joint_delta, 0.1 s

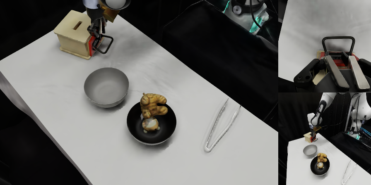R joints -21 31 -14 -117 10 149 21, 478 -349 83, -1 -2 -100, 88 47 -2, 36. Camera 887 346 842, -37 -41 -84, -74 67 0

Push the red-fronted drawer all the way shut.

R484510512522513487484501
